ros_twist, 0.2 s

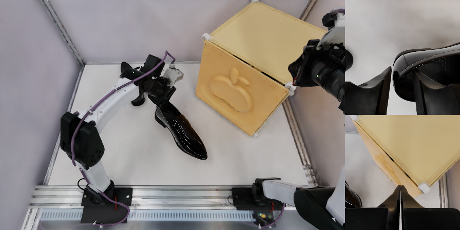R 255 -285 479, 93 7 -37, 8 -100 1, 0. L 360 75 164, 34 -41 -85, -76 -65 1, 31. Camera -114 16 859, 51 3 -86, 1 -100 -3

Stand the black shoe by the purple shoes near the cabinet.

right_twist: {linear: {x: 0.000, y: 0.000, z: 0.000}, angular: {x: 0.00, y: 0.00, z: 0.00}}
right_gripper: {position: 0.000}
left_twist: {linear: {x: 0.005, y: 0.019, z: -0.031}, angular: {x: 0.10, y: 0.03, z: 0.03}}
left_gripper: {position: 0.000}
